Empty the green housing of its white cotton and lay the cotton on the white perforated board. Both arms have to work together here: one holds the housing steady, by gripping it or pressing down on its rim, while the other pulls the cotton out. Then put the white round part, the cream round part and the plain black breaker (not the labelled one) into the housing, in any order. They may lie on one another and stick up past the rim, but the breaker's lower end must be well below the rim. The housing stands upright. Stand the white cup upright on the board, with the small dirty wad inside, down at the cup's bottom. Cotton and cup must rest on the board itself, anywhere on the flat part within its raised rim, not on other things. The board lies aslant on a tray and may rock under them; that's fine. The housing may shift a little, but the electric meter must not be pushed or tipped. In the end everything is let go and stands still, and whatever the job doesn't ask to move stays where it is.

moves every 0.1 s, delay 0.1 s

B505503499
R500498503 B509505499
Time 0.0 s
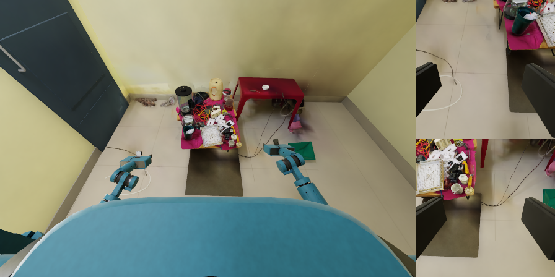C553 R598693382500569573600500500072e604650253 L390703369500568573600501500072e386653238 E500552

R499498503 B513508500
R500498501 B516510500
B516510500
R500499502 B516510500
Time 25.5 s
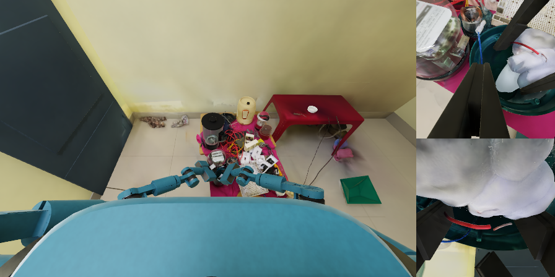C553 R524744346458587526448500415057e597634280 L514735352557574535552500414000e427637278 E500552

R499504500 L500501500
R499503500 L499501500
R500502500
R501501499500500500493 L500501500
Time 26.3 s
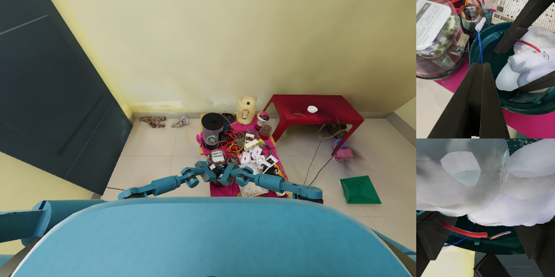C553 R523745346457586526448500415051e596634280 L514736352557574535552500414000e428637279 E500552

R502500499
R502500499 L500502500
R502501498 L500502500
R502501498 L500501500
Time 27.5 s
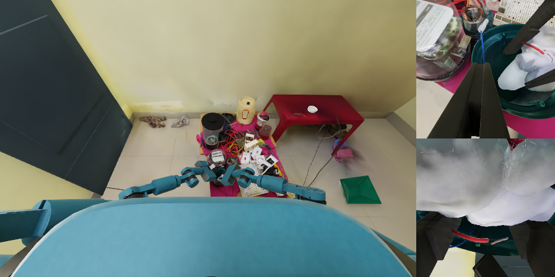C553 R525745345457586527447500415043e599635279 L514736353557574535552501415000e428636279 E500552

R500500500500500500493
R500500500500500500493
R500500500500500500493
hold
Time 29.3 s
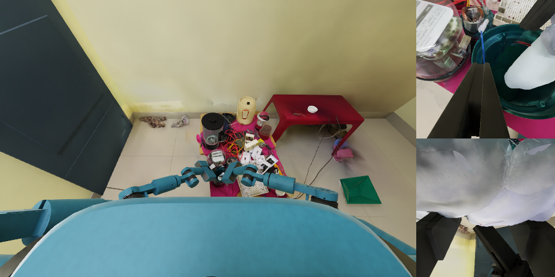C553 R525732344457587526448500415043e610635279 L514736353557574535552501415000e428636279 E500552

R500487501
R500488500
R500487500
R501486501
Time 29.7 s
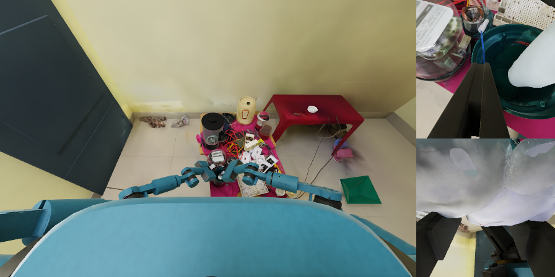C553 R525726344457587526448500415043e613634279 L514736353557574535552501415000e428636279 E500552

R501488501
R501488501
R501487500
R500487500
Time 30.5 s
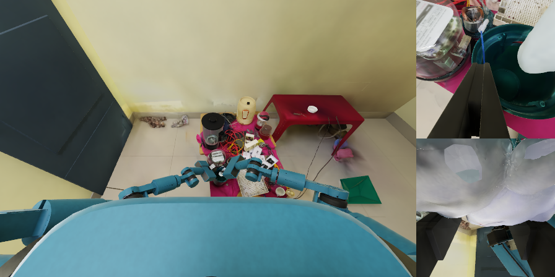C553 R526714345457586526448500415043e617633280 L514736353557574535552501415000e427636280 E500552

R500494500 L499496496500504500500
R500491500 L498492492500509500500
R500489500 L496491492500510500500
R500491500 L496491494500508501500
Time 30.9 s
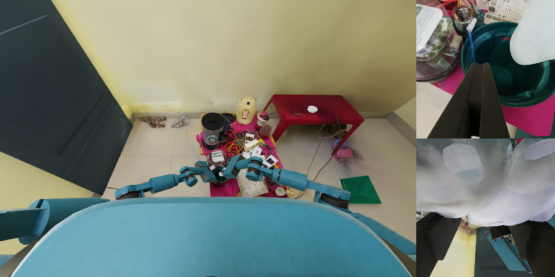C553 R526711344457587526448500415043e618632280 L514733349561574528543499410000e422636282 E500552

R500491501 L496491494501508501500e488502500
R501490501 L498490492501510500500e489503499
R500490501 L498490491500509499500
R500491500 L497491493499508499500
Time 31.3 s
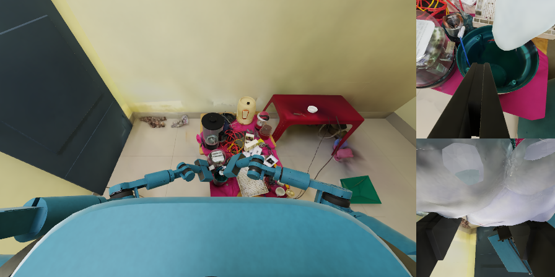C553 R526707344457587526448500415043e619632280 L513729345564574520530500405000e416636284 E500552

R500496500 L498496498500504500500
Le503504494
Le504505492
hold
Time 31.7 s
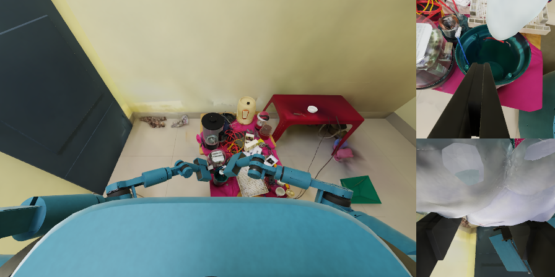C553 R526706344457587526448500415043e620631281 L512728345564574518526501404000e414636285 E500552

hold
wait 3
R505505498502495494490e497498504
R517512495507486479490e491494512
R527513498512481470490e486491518
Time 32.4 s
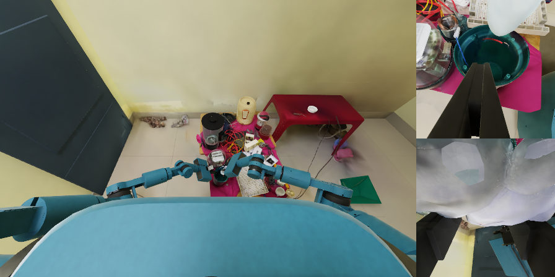C553 R531709343469591527457511411043e618630283 L512728345564574518526501404000e414636285 E500552

R520505502510485477490e489492514
R509501502504493490490e495496507
hold
hold
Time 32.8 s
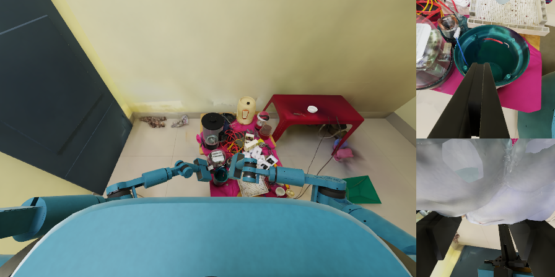C553 R536710344484594531474526407043e615628287 L512728345564574518526501404000e414636285 E500552

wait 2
R503505501501499498490e499501499
R514519501504496492490e497503497
R528535500507491485490e495505495
R540546500509485478490e493507493
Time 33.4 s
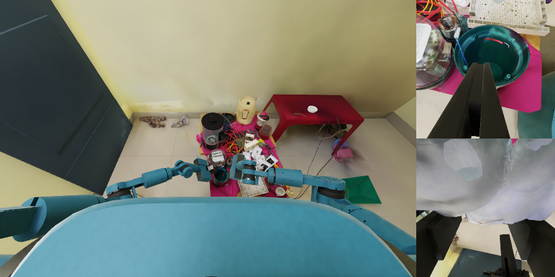C553 R542717345493593536484535408043e614629286 L512728345564574518526501404000e414636285 E500552

R548550501511480472490e491509490
R552548501513475468490e490511488
R551542502514470467490e490512486
R545536501513466465490e491512485
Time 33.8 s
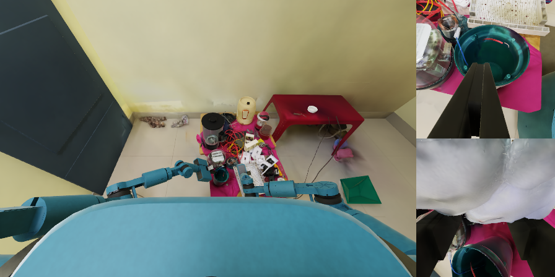C553 R564737346516581556538547420043e610633281 L512728345564574518526501404000e414636285 E500552

R534528501512462465490e489513484
R522520501511462467490e491512484
R511516497510462469490e491511483
R502512494508466474490e494510485
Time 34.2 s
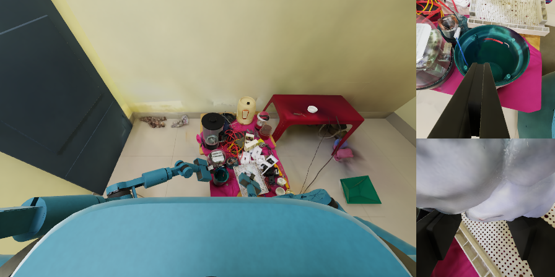C553 R574746347513561578592523467043e606638275 L512728345564574518526501404000e414636285 E500552

R497510493507471479490e494508487
R496509492505478484490e495507489
R497505495503488491490e497504494
R499502498501496497490e499501498
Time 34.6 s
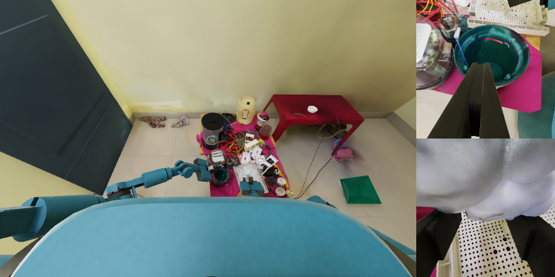C553 R573749344500553585600500500043e604640270 L512728345564574518526501404000e414636285 E500552

hold
hold
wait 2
R500506500
R500512500
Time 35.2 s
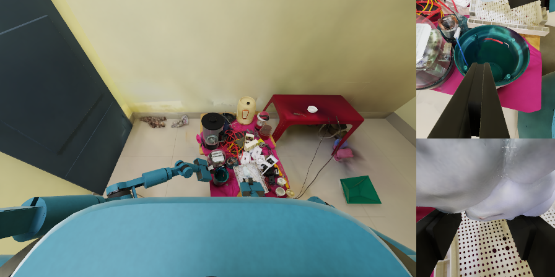C553 R573750344499553585600500501043e602641269 L512728345564574518526501404000e414636285 E500552

R499508499
R499505501
R499508500
R499505499500500500530
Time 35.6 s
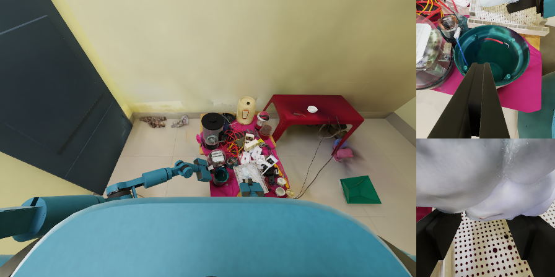C553 R572754344499553585600500501043e598643265 L512728345564574518526501404000e414636285 E500552

R499502498500499500530
R500501499500500500519
hold
hold
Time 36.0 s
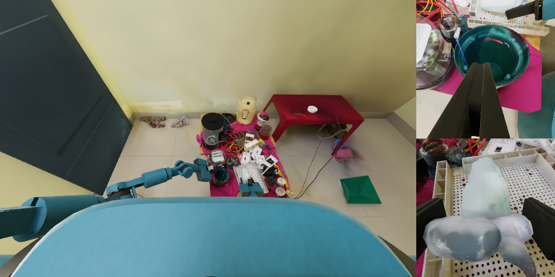C553 R572754344499553585600500501072e597644264 L512728345564574518526501404000e414636285 E500552

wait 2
R500495497
R500490494
R501490494
R502490495
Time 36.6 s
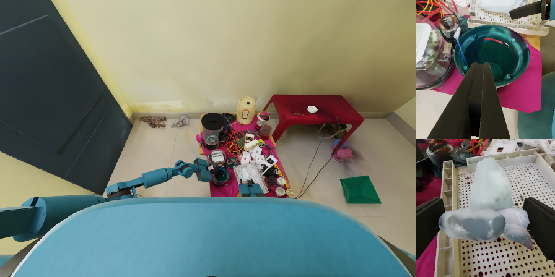C553 R571752341499554584600500502072e602642267 L512728345564574518526501404000e414636285 E500552

R502489494
R501490495
R500490496
R501488496
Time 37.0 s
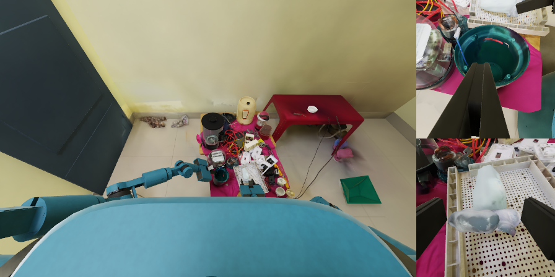C553 R571747338499554584600500502072e608640271 L512728345564574518526501404000e414636285 E500552

R501489497
R501489498
R501488499
R501489499
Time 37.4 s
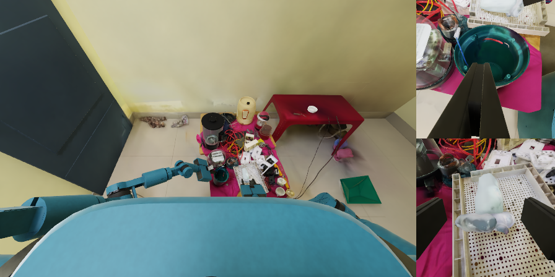C553 R571742337499554584600500501072e613638273 L512728345564574518526501404000e414636285 E500552

R501488499
R501487499
R501489500
R501494500
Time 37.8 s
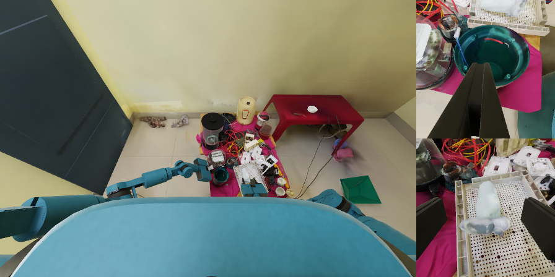C553 R571736336499554584600500501072e617636275 L512728345564574518526501404000e414636285 E500552

hold
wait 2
R501500501e500500500
R504500504500501498500e501500500
R507499507499503497500e501500499
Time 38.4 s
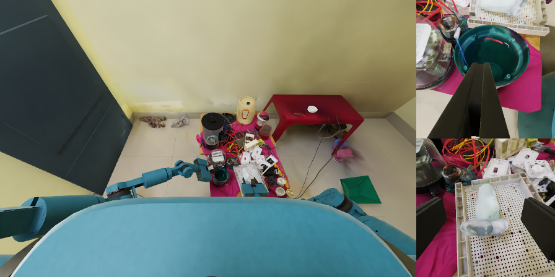C553 R572736338500553585600499501072e618635276 L512728345564574518526501404000e414636285 E500552

R511498509499504496500e502500498
R515497512499505495500e503500498
R519498512497507494500e504500497
R523497513496508494500e504500497
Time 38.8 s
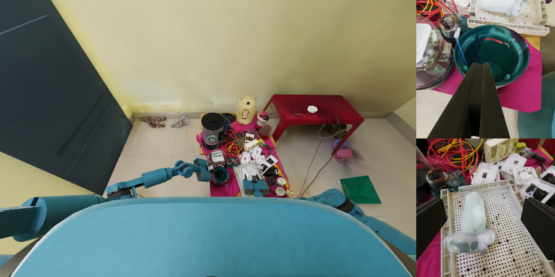C553 R579734343511555583599491493072e619635275 L512728345564574518526501404000e414636285 E500552

R526498513496508493500e505500497
R531499512494509492500e505501496
R532500509492509493500e506501495
R534501506491510494500e507501494
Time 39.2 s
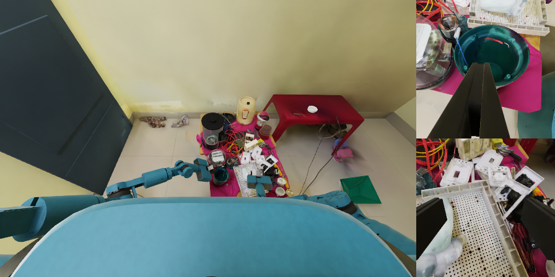C553 R592733348528560575596478482072e622635274 L512728345564574518526501404000e414636285 E500552

R537502503489510494500e507501494
R537503500488509495500e508501493
R537505496486510497500e508501492
R536507491485509499500e508501492
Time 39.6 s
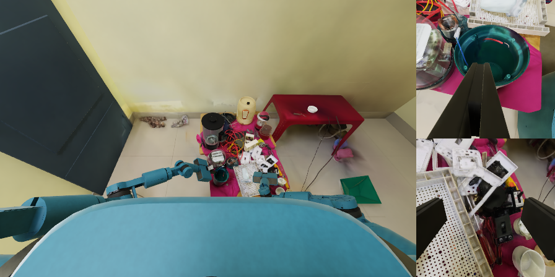C553 R608735348543570557590465474072e625635271 L512728345564574518526501404000e414636285 E500552

R534508488485508501500e509501491
R531510486484507502500e508502491
R527510484484505504500e507502491
R523509482486505506500e509502490
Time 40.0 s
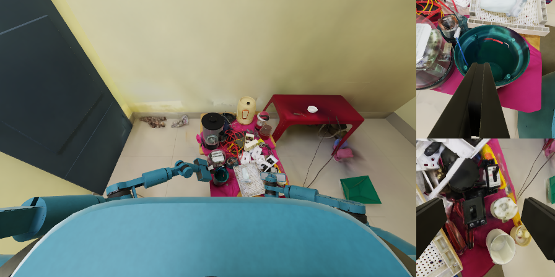C553 R621739341545583534589461475072e629636267 L512728345564574518526501404000e414636285 E500552

R520510480486504507500e508502490
R517510480487503509500e508502490
R513509480489503510500e508502489
R510507482490502510500e507502489
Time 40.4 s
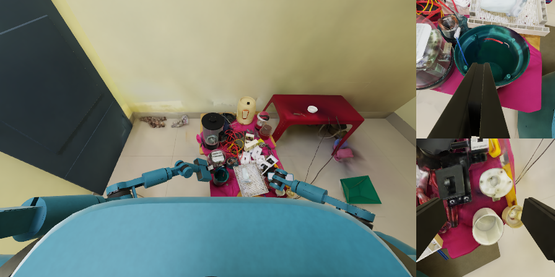C553 R629743333535593514592468479072e632637262 L512728345564574518526501404000e414636285 E500552

R507507483491501512500e506502490
R505506485493501512500e506502489
R504505487495501511500e505502490
R501503489497501511500e505502491
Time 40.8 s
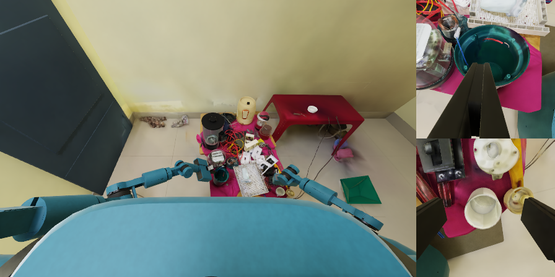C553 R631745326518598503597483481072e635637258 L512728345564574518526501404000e414636285 E500552

R501502491497501510500e505502492
R501502493498500508500e503502494
R500501495499500507500e503502493
R500501496500500506500e502501495
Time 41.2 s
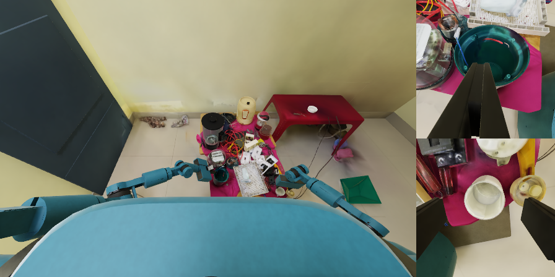C553 R631746323505600500598495482072e636638255 L512728345564574518526501404000e414636285 E500552

R499501498500500505500e502501496
R500501498e501501498
Re500501499
hold
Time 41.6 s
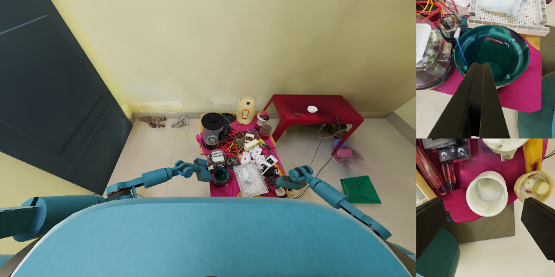C553 R631746322501600500598499482072e637638254 L512728345564574518526501404000e414636285 E500552

hold
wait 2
R500500500500507500500
R500501500500515500500
R500502499500516500500
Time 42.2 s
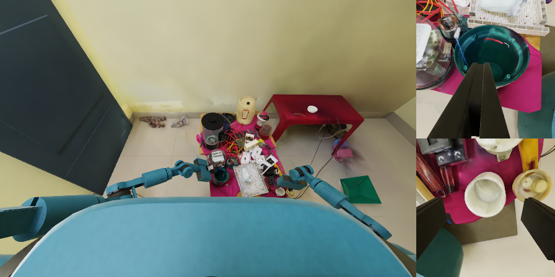C553 R632746322501600500595499470072e636639254 L512728345564574518526501404000e414636285 E500552

R500502499500516500500
R500502499500516500500
R500501499500516500500
R500501499500516500500
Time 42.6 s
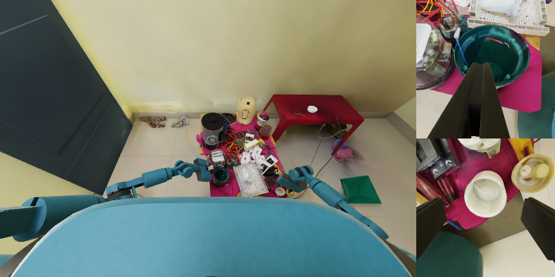C553 R632747322501600500585499447072e634640253 L512728345564574518526501404000e414636285 E500552

R500502499500516500500
R500502499500516500500
R500501499500516501500
R500501499500516501500
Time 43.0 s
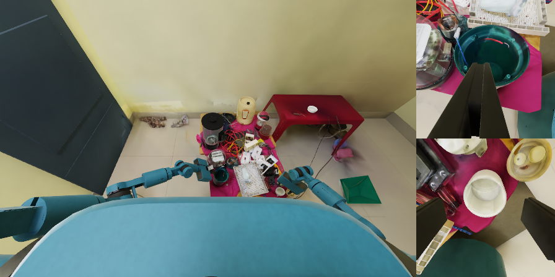C553 R632747321500600500569500428072e632641252 L512728345564574518526501404000e414636285 E500552

R500502499500516500500
R500503500500515500500
R500503499500514500500
R500503500500507500500
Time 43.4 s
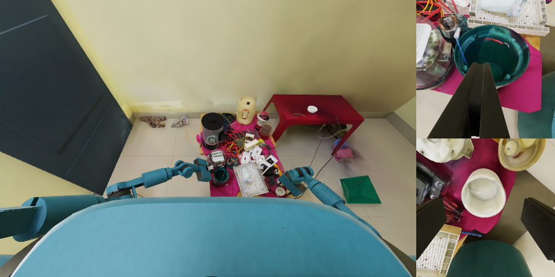C553 R633748321500600500550500413072e631641252 L512728345564574518526501404000e414636285 E500552

R500503501
R500503500
R499502500
R499502500
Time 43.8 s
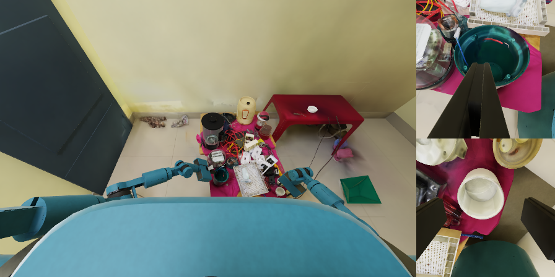C553 R633750320501600499549499413072e630642252 L512728345564574518526501404000e414636285 E500552

R500503500
R500503500
R500502500
R500502500
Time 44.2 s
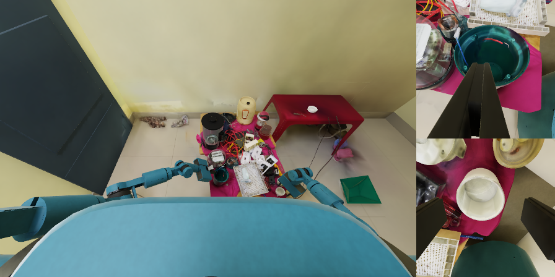C553 R633751320501600499549499413072e630642253 L512728345564574518526501404000e414636285 E500552

R500503500
R500503501
R500502501
hold
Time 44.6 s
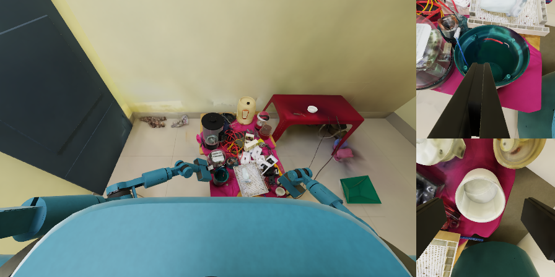C553 R633751320500600499549499413072e629642253 L512728345564574518526501404000e414636285 E500552

hold
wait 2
R499507501
R498512502
R498510501
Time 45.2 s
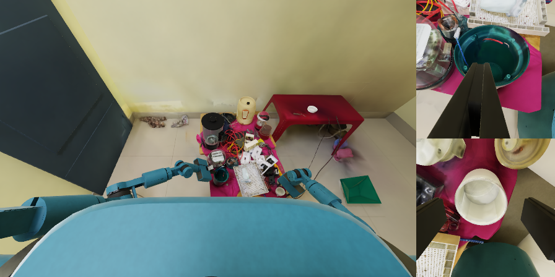C553 R633754320500600499549499413072e628642255 L512728345564574518526501404000e414636285 E500552

R499511501
R500513500
R499513500
R499514500
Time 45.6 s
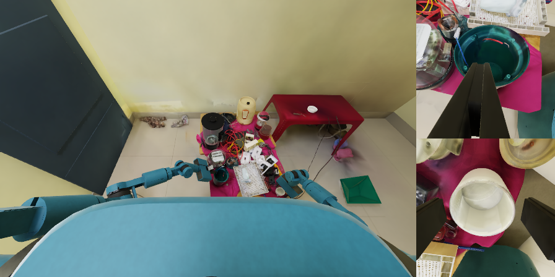C553 R633759320500600499549499413072e625642258 L512728345564574518526501404000e414636285 E500552

R500508499500501500495
R500502500500501500495
R500501500500500500491
R500500500500500500491
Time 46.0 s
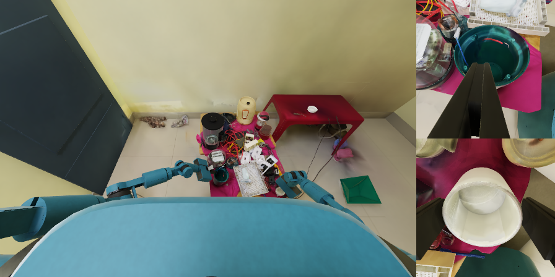C553 R632761321500600499549499413064e624641260 L512728345564574518526501404000e414636285 E500552

R500500500500500500491
R500500500500500500491
R500500500500500500495
R500501500500500500495
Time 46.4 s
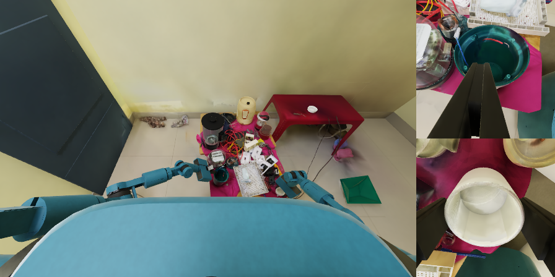C553 R632761321500600499549499413061e624642260 L512728345564574518526501404000e414636285 E500552

R500494500500500500495
R500488500500500500505
R500488501
R501488499
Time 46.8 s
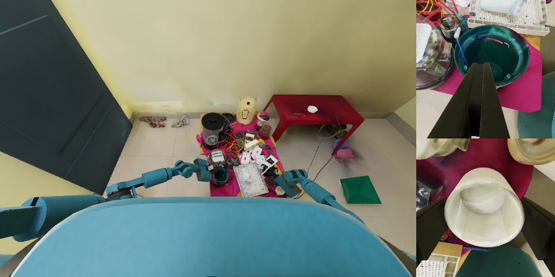C553 R631757322500600500549500413061e625642258 L512728345564574518526501404000e414636285 E500552

R501487499
R500489501
R501489500
R501487500
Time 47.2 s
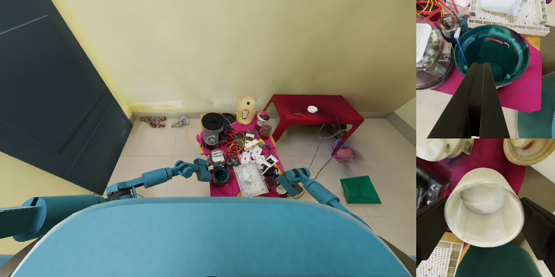C553 R631752322500600500549500413061e628642254 L512728345564574518526501404000e414636285 E500552

R501488500
R500488500
R500487500
R501489500
